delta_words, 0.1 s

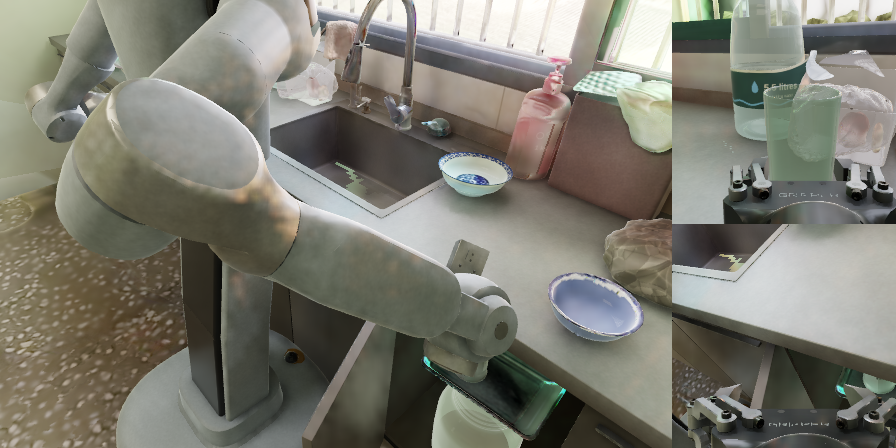R 142 568 560, 1 67 75, 92 29 -27, 101. L -261 509 1458, 40 21 89, 91 0 -41, 63. Camera 596, 0 59 81, 100 0 0

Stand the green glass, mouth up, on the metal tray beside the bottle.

R right 0 open 1 L right 23 up 1 near 14 cw 4 close 41
